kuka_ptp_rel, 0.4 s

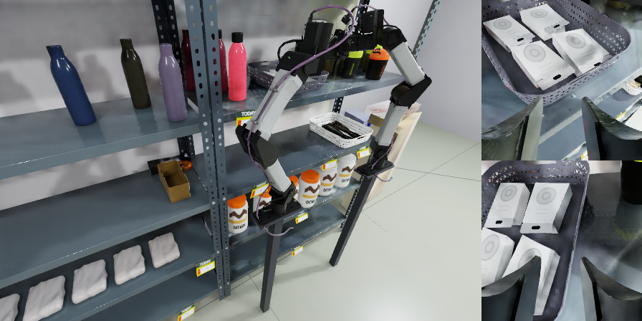R joints 54 88 132 -60 39 24, 278 -89 504, 95 24 -20, 19 -95 -25, 39. L joints -80 59 108 -54 -44 -3, 150 142 508, 81 -58 -7, -58 -81 -1, 39. Camera -483 745 699, 72 -39 -58, -48 -88 0

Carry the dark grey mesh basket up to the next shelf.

R: PTP_REL {A1 8.14, A2 -7.99, A3 -6.17, A4 2.30, A5 2.09, A6 -5.73}
L: GRIP(39.4)
